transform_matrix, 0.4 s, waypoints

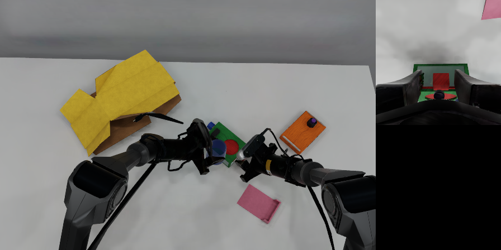R 391 -133 38, 42 47 -78, -74 67 0, 42. L 395 -44 93, 22 -81 -54, 96 29 -6, 55. Camera 37 43 1065, 41 0 -91, 2 -100 1
right matrix: -0.524 -0.740 0.421 0.391 -0.575 0.673 0.466 -0.133 -0.628 0.002 -0.778 0.038; gripper: 0.042
left matrix: -0.203 0.955 0.215 0.395 0.504 0.291 -0.813 -0.044 -0.839 -0.057 -0.540 0.093; gripper: 0.055

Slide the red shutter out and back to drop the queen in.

right matrix: -0.512 -0.747 0.425 0.391 -0.573 0.665 0.479 -0.131 -0.640 0.002 -0.768 0.040
left matrix: -0.214 0.912 0.350 0.394 0.452 0.410 -0.792 0.010 -0.866 -0.011 -0.500 0.123; gripper: 0.013
